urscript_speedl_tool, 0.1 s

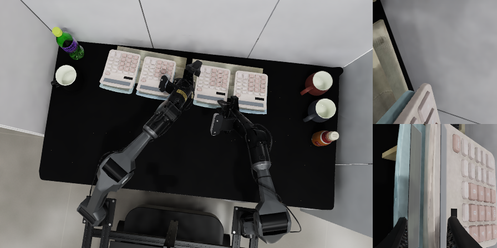R 121 1213 225, -44 67 60, 11 -62 77, 24. L 26 1222 349, 40 52 75, 25 -85 46, 99. Camera 1394, 0 99 13, 100 0 0

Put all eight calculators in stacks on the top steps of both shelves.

speedl(in_tool([-0.009, -0.024, -0.178, 0.00, 0.00, 0.00]), a=5) # right
rq_move(190) # right
speedl(in_tool([-0.001, 0.085, -0.052, 0.00, 0.00, 0.00]), a=5) # left
rq_move(1) # left
